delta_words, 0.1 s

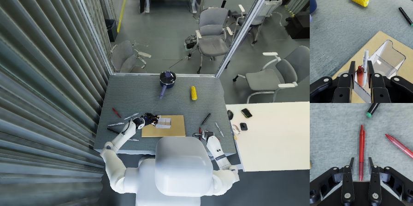R 368 1230 335, 3 97 26, 99 1 -13, 33. L -1 1108 456, 66 59 46, 62 -9 -78, 21. Camera 1259, -1 88 47, 100 2 0

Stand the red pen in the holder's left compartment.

R right 1 down 11 cw 1 close 1 L left 4 up 15 near 4 tipaway 0 open 2
